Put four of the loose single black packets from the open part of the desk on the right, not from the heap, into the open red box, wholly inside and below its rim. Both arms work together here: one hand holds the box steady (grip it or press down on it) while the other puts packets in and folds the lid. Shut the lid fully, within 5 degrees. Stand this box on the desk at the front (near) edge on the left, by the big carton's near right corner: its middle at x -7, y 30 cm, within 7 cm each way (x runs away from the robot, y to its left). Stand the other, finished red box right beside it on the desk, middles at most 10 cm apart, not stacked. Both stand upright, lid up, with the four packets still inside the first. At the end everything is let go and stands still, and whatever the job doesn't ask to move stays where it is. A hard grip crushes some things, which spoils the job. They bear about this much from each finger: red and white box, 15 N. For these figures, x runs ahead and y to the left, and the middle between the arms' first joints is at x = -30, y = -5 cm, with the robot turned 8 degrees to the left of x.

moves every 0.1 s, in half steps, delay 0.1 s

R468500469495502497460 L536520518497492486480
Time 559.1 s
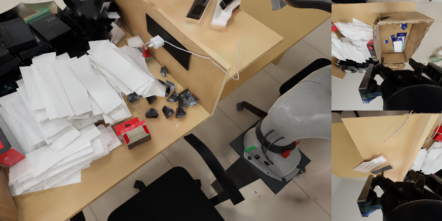C562 R550604400471588536421499439088e632560274 L350602251474588539421504439087e450559141

R435500436490504493460 L574540536495482472480
R405500409487508491460 L609556553490474462481
R390496396484508492460 L624564563489472456500
R386492393482508490469 L629564564487470455500
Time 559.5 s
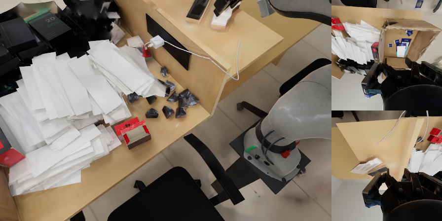C562 R542605391475591534420500440052e631559275 L360607256483592535427512433068e450557142

R387490396481508492477 L627564562488470453500
R387498399480510491489 L625564561488470453500
R387506399478510490500 L625562561488470453500
R389524400478510490500 L626562560487470452500
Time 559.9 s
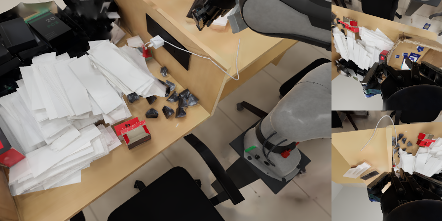C562 R526605375481594529418501443025e629556277 L379618265500596529443523421068e446552147

R391536401478508490500 L628562561487470452500
R398556404481508492500 L628562561487470452500
R404568406483508493500 L627560562487470452500
R412582413485506494500 L623560565488470453500
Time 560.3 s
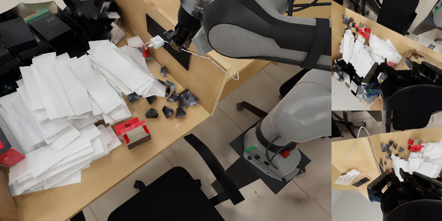C562 R511613361487596523416501446025e622549282 L398628273520595524462530412068e440546153

R415592418485506497500 L622560566490470454500
R419600423487506498500 L622562569490468454500
R421606424487506498500 L622564566487468455500
R424612424487506498500 L623566565487468455500
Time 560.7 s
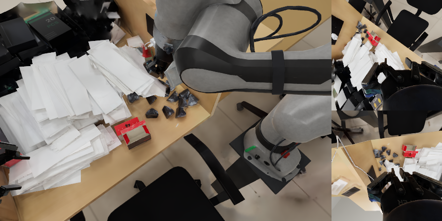C562 R500627349490598519414502448025e614544287 L417636283539589524483532407068e433540162

R426614423487506498500 L621566563487468455500
R427616426485508497500 L620568565487468455500
R428616429486508495500 L619568567486468457500
R429620437488508497500 L614576568486468454500
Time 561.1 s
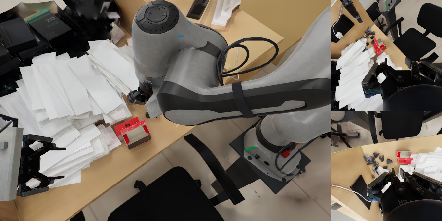C562 R491644337493599515414501450025e602538294 L436646291555579527506528404068e425535175

R428620446488506497500 L610584570486470454500
R433616459491504499500 L597600567487472455500
R438614467491504499500 L587612564487472459500
R445598474490504500500 L571618558489472463500
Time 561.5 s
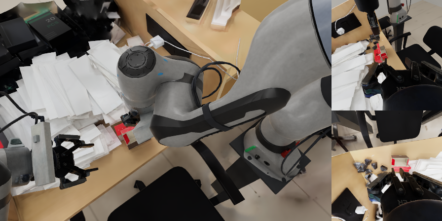C562 R483663329495599514413502451025e586535306 L452658298569565532528517406068e419534195

R451584476489504502500 L560620553488474468500
R457564481489502502500 L547604544491478474500
R464552482489502502500 L537588538493482478500
R472530488492502502500 L531564533495488482500
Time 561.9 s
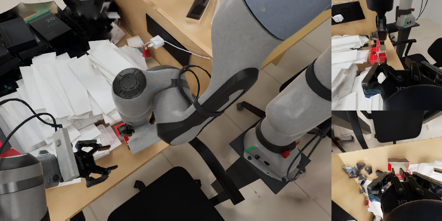C562 R479676327495599512413502452025e572536324 L460675303574556538542505410068e413539219

R477514494 L527546528499490484500
R482500498 L517522524501492488500
R486494500 L509506518503496492500
R488494499 L505496513503498495500
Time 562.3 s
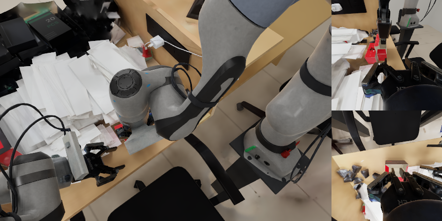C562 R477679325496600508412500452025e568538333 L464684306576552539547499411068e410545230

R490494500 L501490513505498496500
R492496502 L500488510504498498500
R495496504 L499490509
R498498503 L500492507
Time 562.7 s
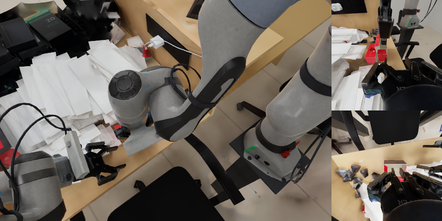C562 R476679325495599509412500452025e568538333 L464684307576551540547499412068e410545231

L499492504
L499494502
hold
hold
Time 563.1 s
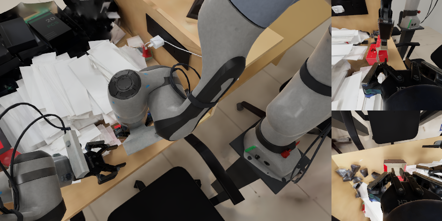C562 R476678325495599509412500452025e568538333 L464683308576550541547499412068e410545231

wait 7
L501502496
L501502496
L501502496
R501518503 L501502496
R501538503 L501502496
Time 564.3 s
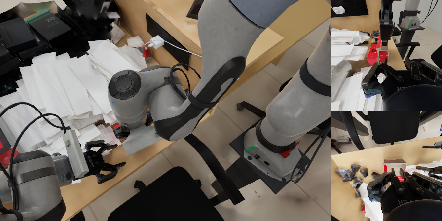C562 R476678325495599509412500452025e567538333 L464683308576550541547500412068e410545231

R500554500 L501502496
R500566493494500498500
R495564487491500499500
R490560486490500500500
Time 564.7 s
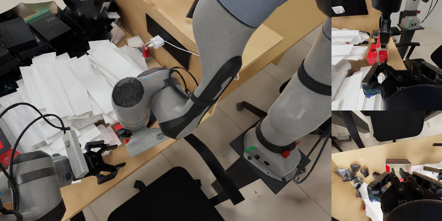C562 R477684328495599513412502452025e564540336 L464683307576550541547499412068e410545231

R487552487490500500500
R487548487492500502500
R489534488492500502500
R490522486493500503500
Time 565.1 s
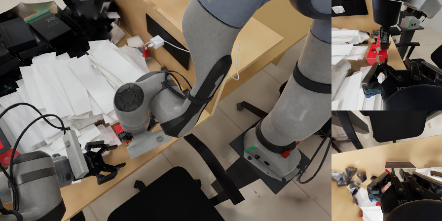C562 R477691328496599512412502453025e559543341 L464683307576550541547499412068e410545231

R492512483487500498500
R496506478480500494500
R502506472477500491500
R505506467477498491500
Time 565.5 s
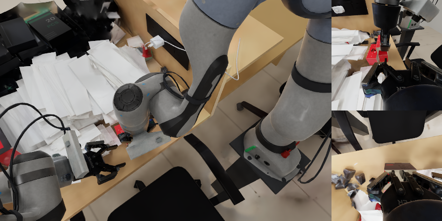C562 R476692327497600509412501453025e557545343 L464683307576550541547499412068e410545231

R512506462483498493500
R517506454486498495500
R523504448489498495500
R529504447491500496500
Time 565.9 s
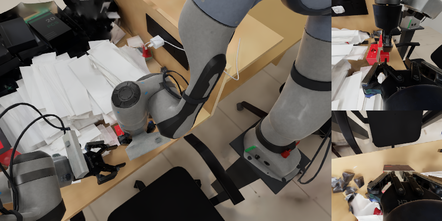C562 R477693323498600504412500452025e557545345 L464683307576550541547499412068e410545231

R533504448492500497500
R535504449492502497500
R527500460494502498500
R519498472494504498500
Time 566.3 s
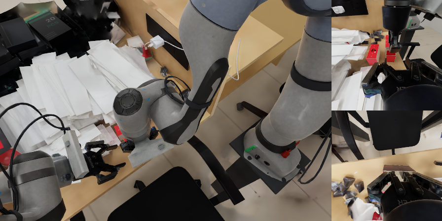C562 R480693317500600502413501451025e556545344 L464683307576550541547500412068e410545231

R513496485494504501500
R511496488
R511496491
R511496491
